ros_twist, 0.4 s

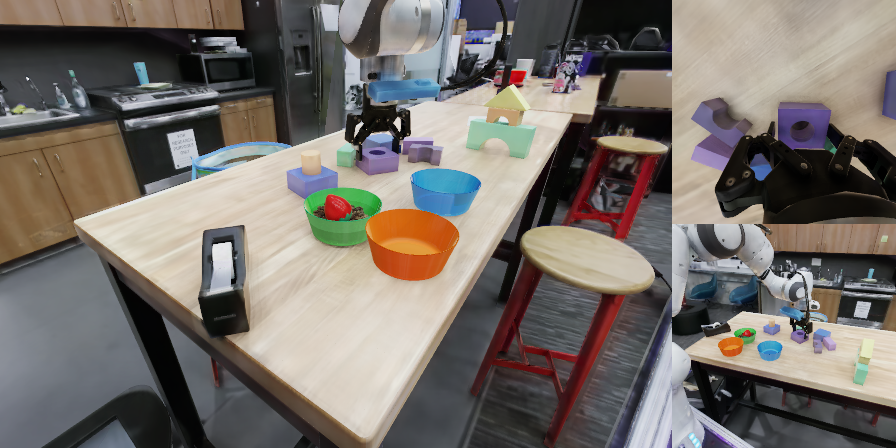R 635 -143 24, -1 0 -100, 38 93 0, 89. Camera 153 425 266, 65 -58 -49, -68 -74 -1

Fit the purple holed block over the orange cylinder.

twist: {linear: {x: 0.000, y: 0.003, z: -0.002}, angular: {x: 0.00, y: 0.00, z: 0.00}}
gripper: {position: 0.088}
